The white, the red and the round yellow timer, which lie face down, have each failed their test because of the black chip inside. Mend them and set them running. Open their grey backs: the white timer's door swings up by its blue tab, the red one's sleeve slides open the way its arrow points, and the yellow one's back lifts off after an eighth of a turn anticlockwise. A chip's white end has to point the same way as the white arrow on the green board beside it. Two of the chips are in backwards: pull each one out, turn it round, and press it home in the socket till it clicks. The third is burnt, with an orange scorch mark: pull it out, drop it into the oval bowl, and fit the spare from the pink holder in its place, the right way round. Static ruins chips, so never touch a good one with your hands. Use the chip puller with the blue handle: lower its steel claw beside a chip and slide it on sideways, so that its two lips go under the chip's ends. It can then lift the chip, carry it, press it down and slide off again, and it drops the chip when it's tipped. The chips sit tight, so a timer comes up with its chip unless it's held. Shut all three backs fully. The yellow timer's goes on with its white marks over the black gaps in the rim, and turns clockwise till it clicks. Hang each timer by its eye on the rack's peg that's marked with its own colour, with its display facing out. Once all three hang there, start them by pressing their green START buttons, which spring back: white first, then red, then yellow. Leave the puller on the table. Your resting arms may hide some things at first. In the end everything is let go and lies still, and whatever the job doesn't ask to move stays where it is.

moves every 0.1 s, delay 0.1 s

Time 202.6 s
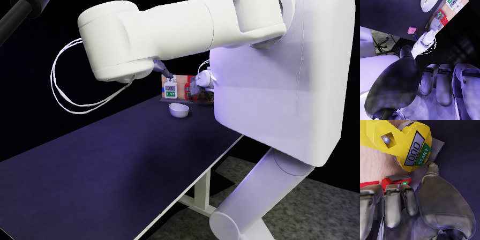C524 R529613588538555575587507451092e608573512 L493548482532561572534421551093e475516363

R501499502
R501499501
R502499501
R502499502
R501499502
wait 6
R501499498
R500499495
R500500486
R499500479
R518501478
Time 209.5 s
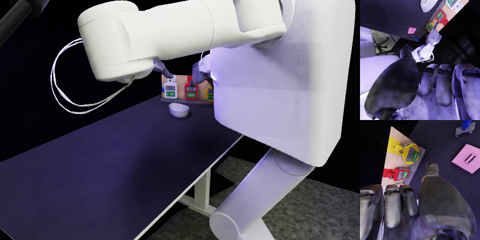C524 R531591563538554575587507451092e614573510 L493548482532561572534421551093e475516363

hold
hold
hold
hold
hold
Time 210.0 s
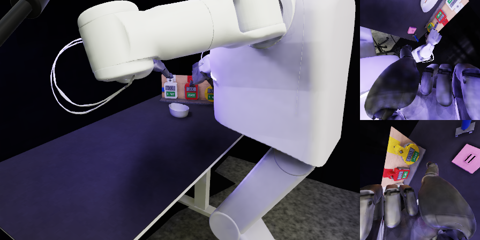C524 R531591563538554575587507451092e614573510 L493548482532561572534421551093e475516363

hold
hold
hold
hold
hold
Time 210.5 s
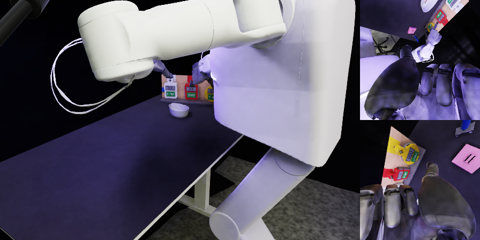C524 R531591563538554575587507451092e614573511 L493548482532561572534421551093e475516363

hold
hold
hold
hold
hold
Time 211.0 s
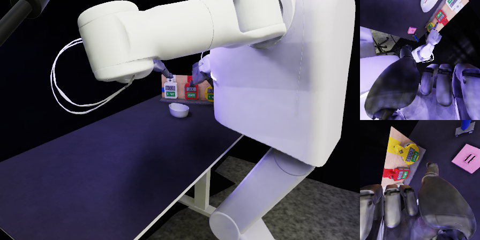C524 R531591563538554575587507451092e614573511 L493548482532561572534421551093e475516363

done
